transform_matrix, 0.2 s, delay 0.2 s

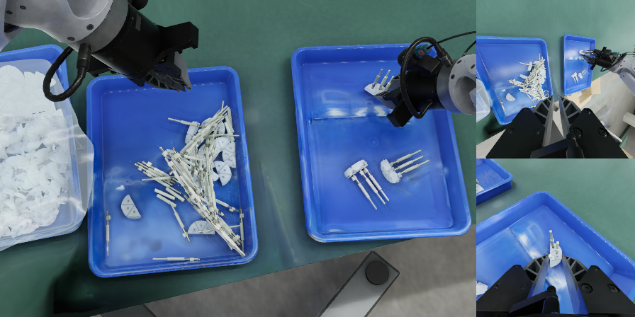R 541 -242 24, 39 42 -82, 74 -67 1, 19. L 446 66 240, -6 -46 -89, -5 -88 46, 8. Camera 105 15 887, 36 -2 -93, -5 -100 0
right matrix: 0.548 0.739 0.393 0.541 0.609 -0.674 0.419 -0.242 0.574 0.010 -0.819 0.024; gripper: 0.019
left matrix: 0.997 -0.048 -0.056 0.446 -0.068 -0.885 -0.461 0.066 -0.028 0.463 -0.886 0.240; gripper: 0.008

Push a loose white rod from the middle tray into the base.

right matrix: 0.550 0.744 0.381 0.536 0.608 -0.669 0.428 -0.239 0.573 -0.003 -0.820 0.015; gripper: 0.000
left matrix: 0.997 -0.049 -0.058 0.446 -0.070 -0.884 -0.462 0.067 -0.029 0.465 -0.885 0.239; gripper: 0.007
